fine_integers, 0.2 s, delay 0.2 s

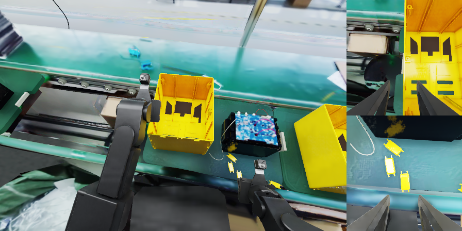R 274 -229 59, 47 -5 -88, -12 -99 -1, 42. L 503 112 202, 56 -8 -82, -13 -99 0, 40. Base. Camera 217 27 667, 48 0 -88, -1 -100 -1
27382,-22899,5910,30204,-1900,7620,4159,50318,11198,20167,29540,-1936,9143,4034,0,0,0

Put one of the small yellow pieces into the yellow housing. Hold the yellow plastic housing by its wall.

27620,-23092,5222,30156,-1906,7583,4240,50415,11372,19843,29560,-2001,8998,3978,-5,-12,-2
